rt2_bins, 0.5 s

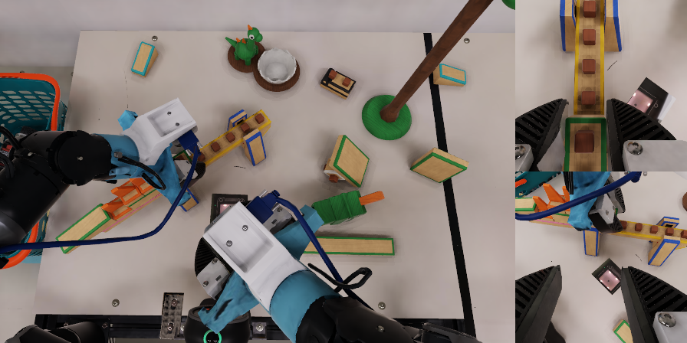R 175 19 224, 49 51 -71, 72 -70 0, 49. L 310 97 108, 29 -42 -86, -81 -58 0, 31. Camera 117 -22 690, 28 1 -96, 1 -100 0

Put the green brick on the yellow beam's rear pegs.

0 128 128 128 128 128 128 118 135 125 146 124 116 128 255
